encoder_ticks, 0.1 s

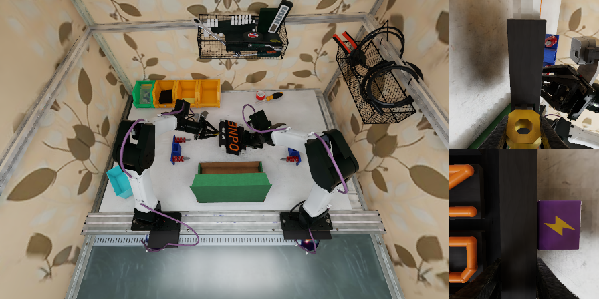R joints 28 104 61 -17 -14 35, 353 -70 63, 32 45 -84, 2 -89 -46, 24. L joints -14 116 74 -23 62 -29, 379 66 112, 0 -90 -44, 2 -44 90, 22. Camera -114 -4 840, 49 3 -87, 0 -100 -4
2369,3228,2743,1850,1889,2449,24,1894,3370,2890,1785,2754,1715,22

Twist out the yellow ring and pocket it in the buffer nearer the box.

2368,3227,2744,1852,1894,2451,0,1913,3349,2900,1745,2743,1726,17
